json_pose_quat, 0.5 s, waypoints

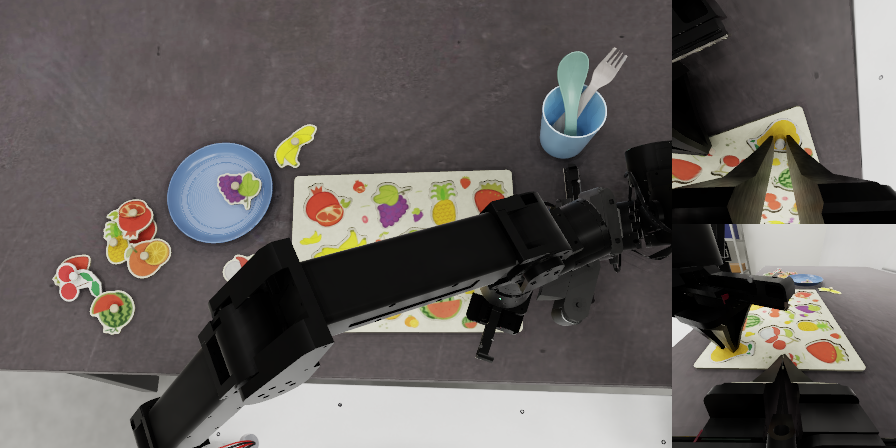R 266 -110 13, -3 93 -37, 100 3 0, 0. L 188 -81 18, -1 1 -100, -95 32 1, 16. Camera -3 1 842, 33 14 -93, 4 -99 -13
{"right": {"position": [0.266, -0.110, 0.013], "rotation": [0.404, -0.576, -0.594, -0.391], "gripper": 0.000}, "left": {"position": [0.188, -0.081, 0.018], "rotation": [0.000, -0.585, 0.811, 0.006], "gripper": 0.016}}

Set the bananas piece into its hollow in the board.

{"right": {"position": [0.266, -0.113, 0.005], "rotation": [0.392, -0.589, -0.600, -0.373]}, "left": {"position": [0.188, -0.080, 0.022], "rotation": [0.000, -0.583, 0.812, 0.006], "gripper": 0.020}}
